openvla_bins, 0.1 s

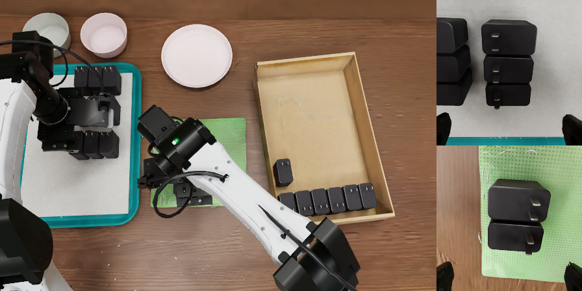R -50 70 770, -1 29 96, -8 -95 29, 82. L -303 -34 774, -2 29 96, 4 95 -29, 82. Camera 877, 1 -28 -96

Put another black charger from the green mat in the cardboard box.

130 129 129 127 129 129 228 128 128 128 128 128 128 227
